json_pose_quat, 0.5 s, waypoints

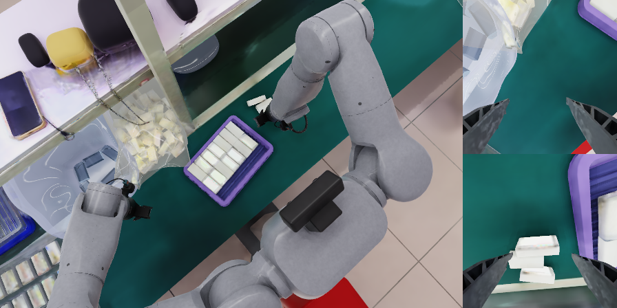R 335 -235 60, 26 -1 -97, 15 99 3, 82. L 348 333 132, 0 0 -100, -77 -63 0, 81. Camera 120 124 1089, 18 -15 -97, -64 -77 0
{"right": {"position": [0.335, -0.235, 0.060], "rotation": [0.132, 0.079, 0.988, 0.004], "gripper": 0.082}, "left": {"position": [0.348, 0.333, 0.132], "rotation": [0.000, -0.904, 0.429, 0.001], "gripper": 0.081}}

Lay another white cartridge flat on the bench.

{"right": {"position": [0.335, -0.243, 0.057], "rotation": [0.130, 0.033, 0.991, -0.004], "gripper": 0.083}, "left": {"position": [0.347, 0.332, 0.132], "rotation": [0.000, -0.904, 0.428, 0.000], "gripper": 0.082}}
